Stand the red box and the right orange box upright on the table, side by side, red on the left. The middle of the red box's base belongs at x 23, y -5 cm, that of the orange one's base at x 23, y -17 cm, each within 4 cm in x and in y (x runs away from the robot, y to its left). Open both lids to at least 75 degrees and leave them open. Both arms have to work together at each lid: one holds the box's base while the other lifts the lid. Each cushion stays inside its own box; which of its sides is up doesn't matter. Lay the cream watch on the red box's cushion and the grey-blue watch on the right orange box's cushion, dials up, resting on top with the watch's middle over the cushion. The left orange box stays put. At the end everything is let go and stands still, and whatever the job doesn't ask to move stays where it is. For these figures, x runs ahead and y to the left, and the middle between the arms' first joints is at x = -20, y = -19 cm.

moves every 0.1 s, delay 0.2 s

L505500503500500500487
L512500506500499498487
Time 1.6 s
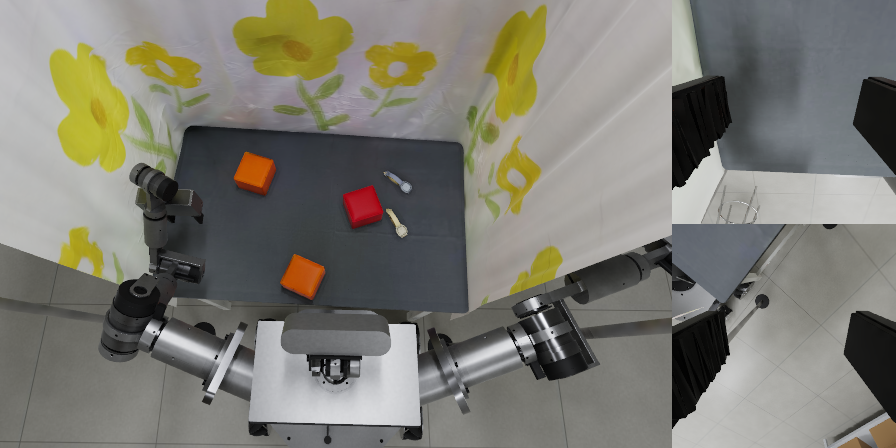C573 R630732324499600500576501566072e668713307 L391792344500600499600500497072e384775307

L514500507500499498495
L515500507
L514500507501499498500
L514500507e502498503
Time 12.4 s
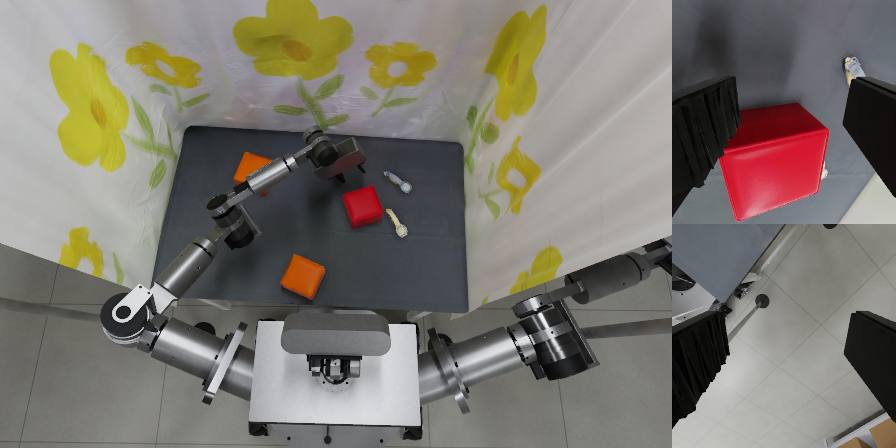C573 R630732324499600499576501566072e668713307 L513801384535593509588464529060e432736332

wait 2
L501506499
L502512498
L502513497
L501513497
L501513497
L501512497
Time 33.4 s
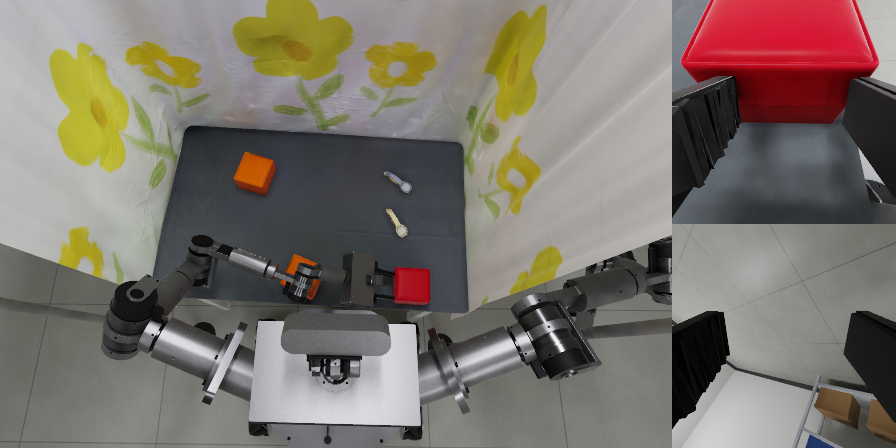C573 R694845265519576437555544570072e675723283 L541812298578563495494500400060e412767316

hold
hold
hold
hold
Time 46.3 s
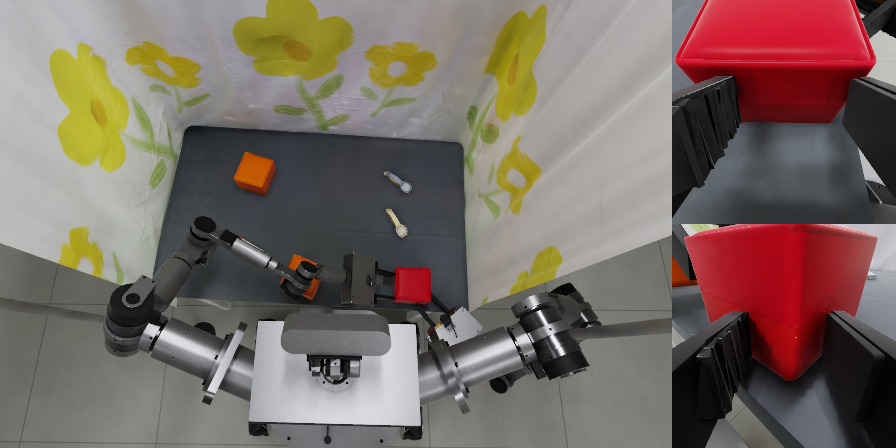C573 R565821290438514577578500563044e654766267 L541812298578563495494500400059e415756325

L505489500500500502500
L505490500500500503500
L506489500501500503500
L506490500501500503500
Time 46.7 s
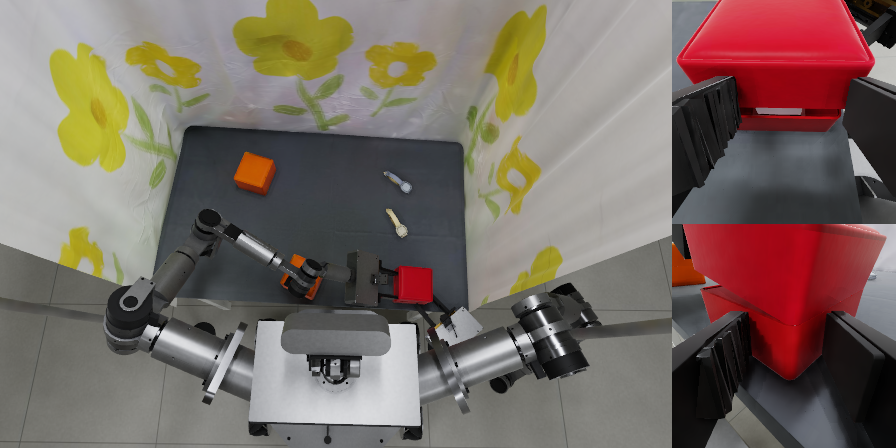C573 R565821290438514577578500563044e654766267 L543808298575566495494500400059e420750328

L506490500500500503500
L507490500
L508490500500500503500
L509490500500500504500e518478504
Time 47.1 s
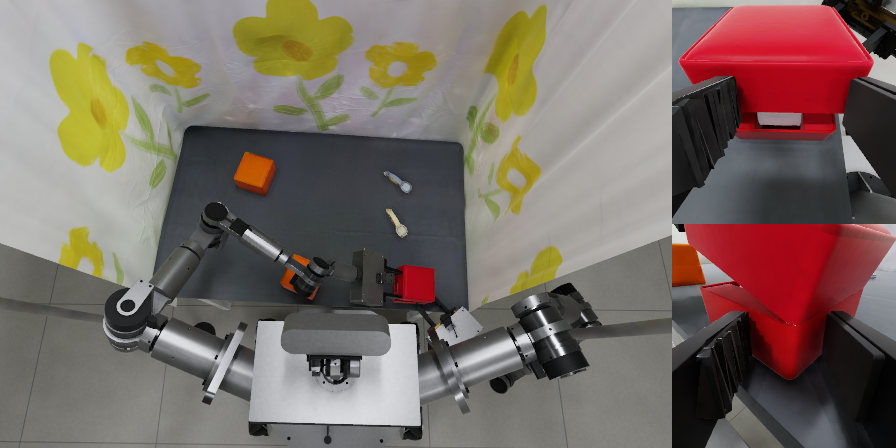C573 R565821290438514577578500563044e654766267 L545804298572569496494500400059e426744330

L506493501
L502498501
hold
hold
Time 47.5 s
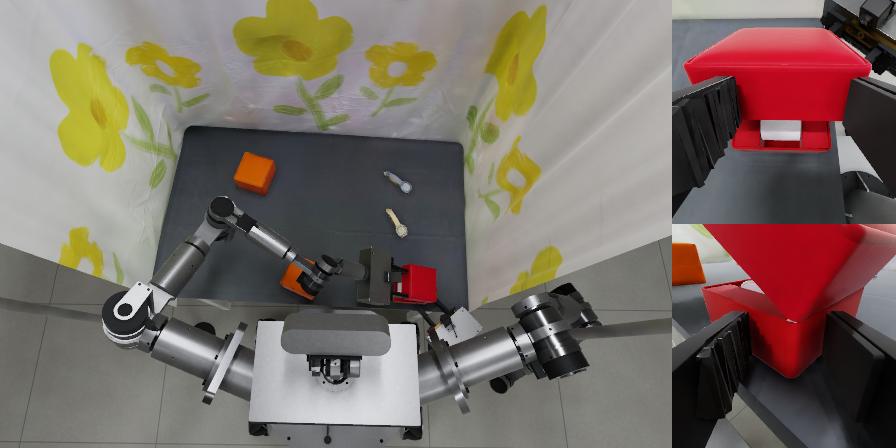C573 R565821290438514577578500563044e654766267 L548800298570571496494500400059e431738331

L504496500500500501500
L508492500500500503500
L510492500500500503500
L511492500501500502500
L511492500
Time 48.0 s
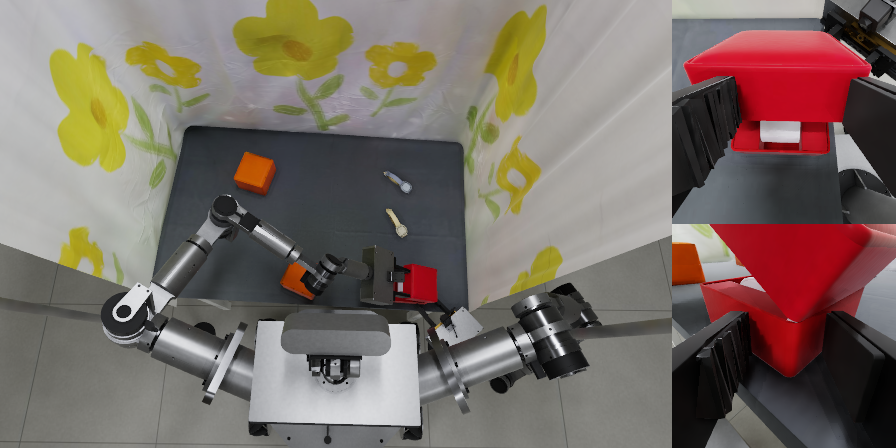C573 R565821290438514577578500563044e654766267 L550798298568573496494500400059e434735331

L512493499
L511492499e510487499
L509492500500500499500e508488500
L509493501
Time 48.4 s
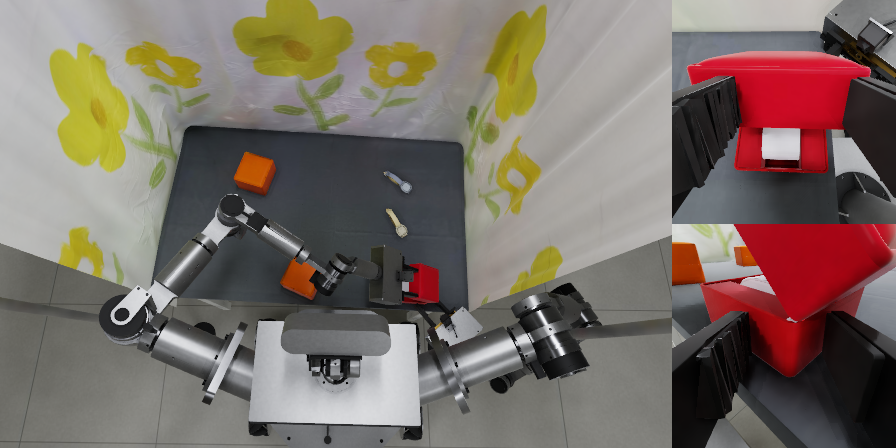C573 R565821290438514577578500563044e654766267 L555795297567574496494500400059e439730330

L510493500500500498500
L510494499
L508496500
L507496500
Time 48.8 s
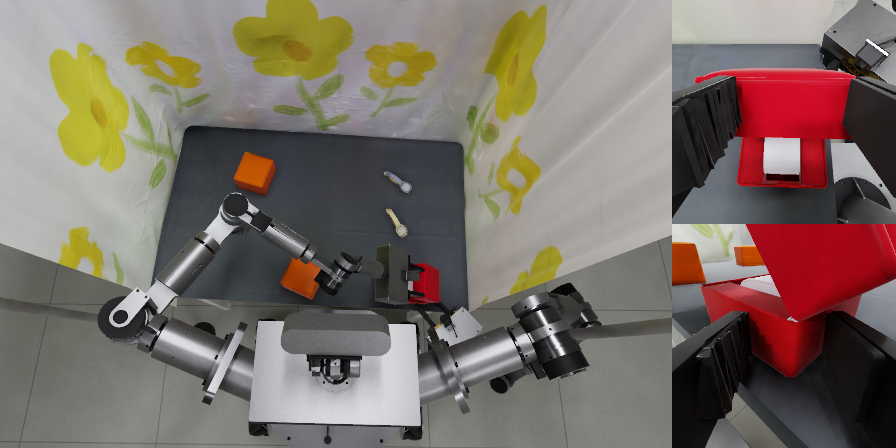C573 R565821290438514577578500563044e654766267 L559792297568573496494500400059e442727329

L507496499500500499500
L506497499
L505498500e504491500
L505498500500500499500e504490500
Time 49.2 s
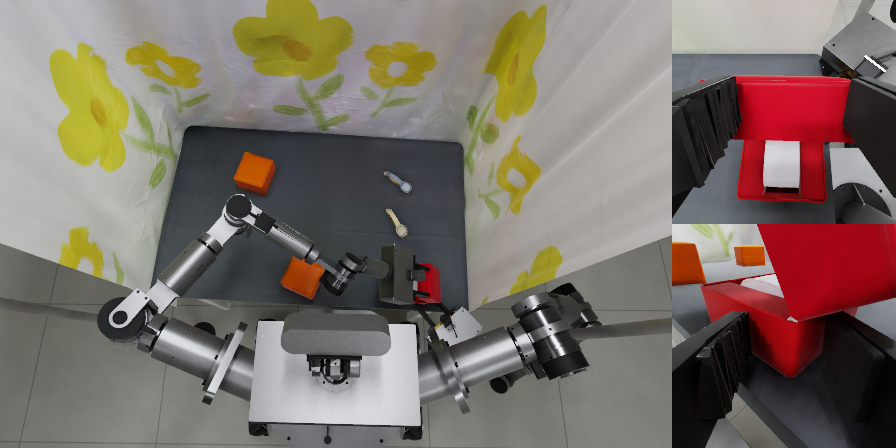C573 R565821290438514577578500563044e654766267 L562791297569572496495500400059e444726328

L503498501
L503499500
L504499500
L504499500
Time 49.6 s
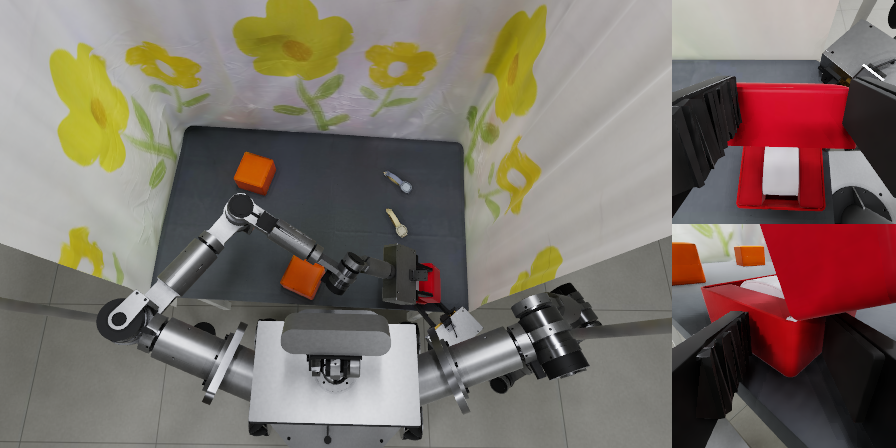C573 R565821290438514577578500563044e654766267 L564790297570571496494500400059e446724328

L503499500500500499500
L503500500
L503500500e503493500
L503499500e503491500
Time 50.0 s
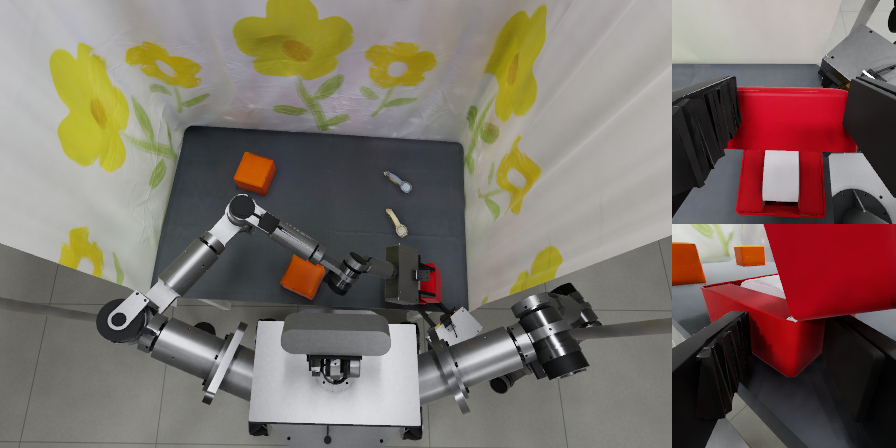C573 R565821290438514577578500563044e654766267 L565789297570571496494500400059e447723327

hold
L502500500
L502500500
L502500500
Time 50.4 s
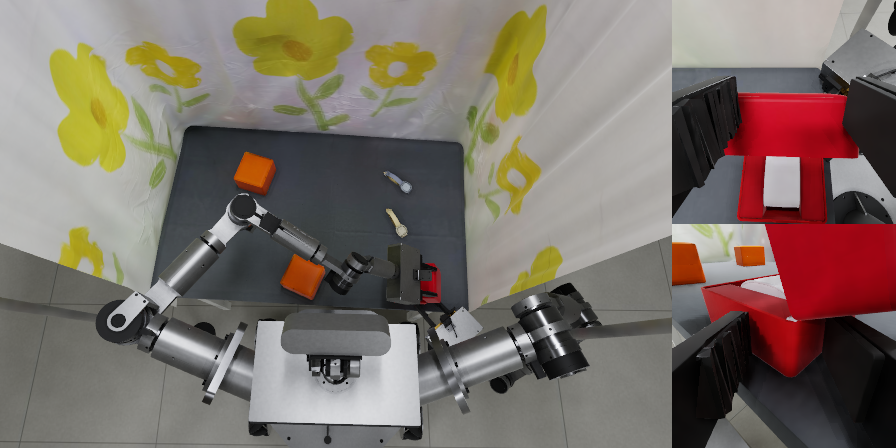C573 R565821290438514577578500563044e654766267 L566789297571571496494500400059e448721327

L502499500500500499500
L502499499
L502500500e503492499
L503500500e504491499
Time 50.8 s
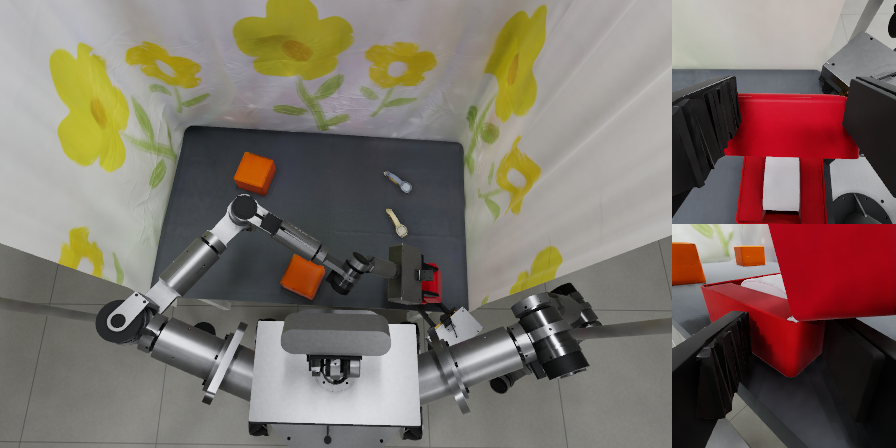C573 R565821290438514577578500563044e654766267 L567789297571570496494500400059e449721326

L503500501
L502499500
hold
hold
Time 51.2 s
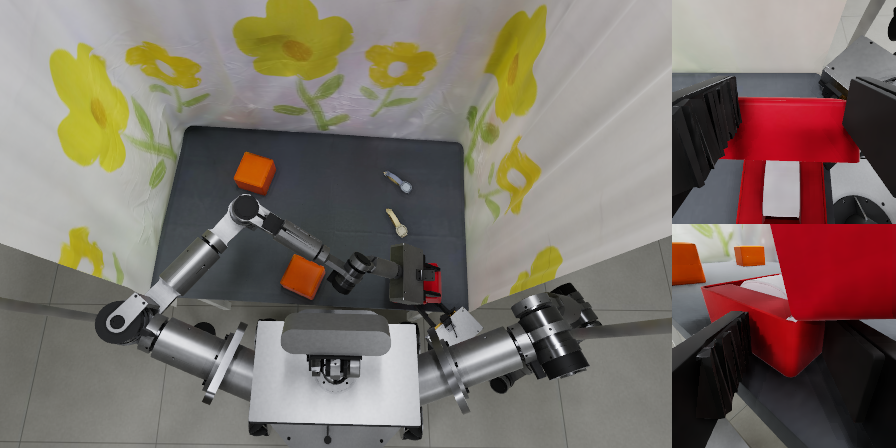C573 R565821290438514577578500563044e654766267 L568788297571570496494500400059e450719326

hold
hold
L495499502500500499472
L489497503500500498472
L487496505500500498491
